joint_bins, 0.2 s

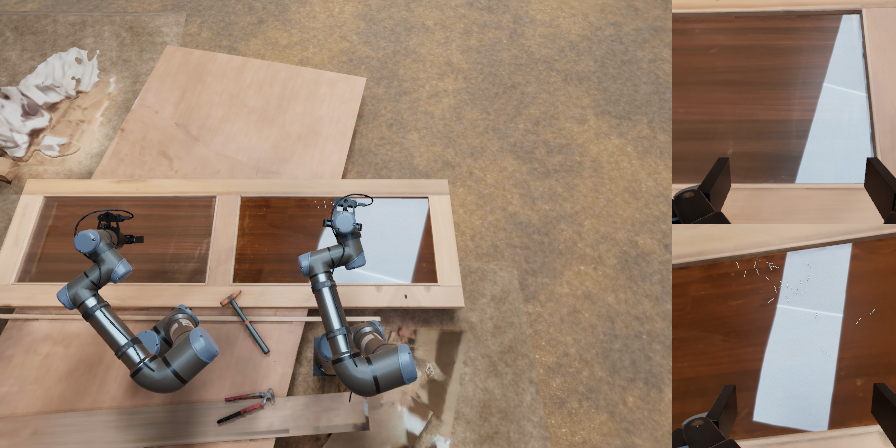R joints -72 -64 -109 -73 83 22, 429 -399 380, 42 0 -91, -11 -99 -5, 87. L joints -45 -53 -112 -85 71 41, 367 419 392, 46 0 -89, -1 -100 0, 87. Camera -373 -358 1977, 45 -1 -89, 0 -100 1

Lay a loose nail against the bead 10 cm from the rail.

124 92 139 137 133 158 254 128 128 128 128 128 128 254
